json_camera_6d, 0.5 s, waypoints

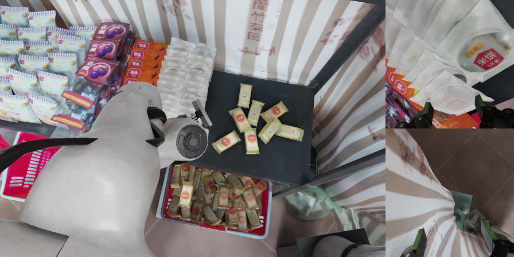R 557 -96 570, -7 -13 99, 98 -18 5, 88. L -98 8 883, -29 -5 96, 55 81 21, 67. Camera 1320, 0 -33 -94
{"right": {"position": [0.557, -0.096, 0.570], "rotation": [-0.173, -0.974, -0.145, 0.982, -0.182, 0.050], "gripper": 0.088}, "left": {"position": [-0.098, 0.008, 0.883], "rotation": [0.785, -0.586, 0.202, 0.550, 0.809, 0.208], "gripper": 0.067}}

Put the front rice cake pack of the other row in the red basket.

{"right": {"position": [0.557, -0.096, 0.570], "rotation": [-0.173, -0.974, -0.145, 0.982, -0.182, 0.050], "gripper": 0.088}, "left": {"position": [-0.093, 0.012, 0.856], "rotation": [0.784, -0.586, 0.207, 0.550, 0.809, 0.207], "gripper": 0.066}}
